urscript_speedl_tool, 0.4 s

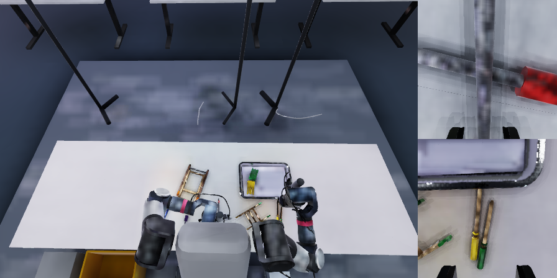R 427 1236 333, 5 99 10, 100 -4 -5, 45. L -10 1380 254, 0 100 0, 21 0 -98, 26. Camera 1400, -1 85 53, 100 1 0

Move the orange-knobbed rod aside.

speedl(in_tool([0.000, 0.000, 0.000, 0.00, 0.00, 0.00]), a=5) # right
rq_move(0) # right
speedl(in_tool([-0.001, 0.000, 0.000, 0.00, 0.00, 0.02]), a=5) # left
rq_move(255) # left
